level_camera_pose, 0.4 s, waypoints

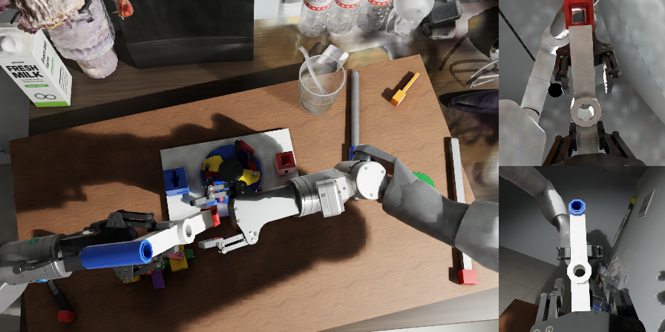R -61 717 161, -90 -30 -32, -20 -37 91, 51. L -106 685 134, 98 -17 13, -18 -36 91, 24. Camera 1042, 0 95 32, 100 0 0
R485679290410470468480463591051 L474671283598483513482464591024

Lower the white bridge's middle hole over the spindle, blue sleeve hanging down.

R476678287410470470481463591050 L474671284598483513481464591012
